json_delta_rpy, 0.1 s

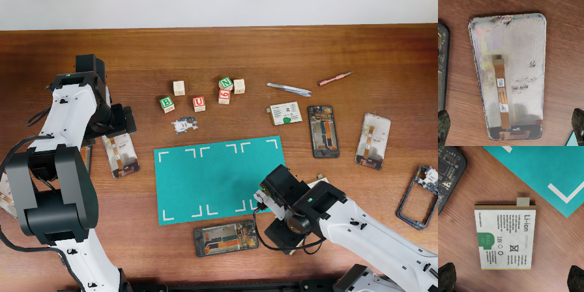R 150 -134 66, 1 -2 -100, 68 -74 2, 82. L 387 290 69, 2 2 -100, 29 -96 -1, 89. Camera 37 46 907, 35 -3 -94, -3 -100 1

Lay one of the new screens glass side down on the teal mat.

{"right": {"position": {"x": -0.4, "y": 0.3, "z": -2.8}, "rotation": {"roll": -0.1, "pitch": 0.5, "yaw": 0.0}, "grip": 0.88}, "left": {"position": {"x": 1.3, "y": 0.2, "z": -2.6}, "rotation": {"roll": 0.0, "pitch": 0.2, "yaw": 0.3}, "grip": 0.95}}
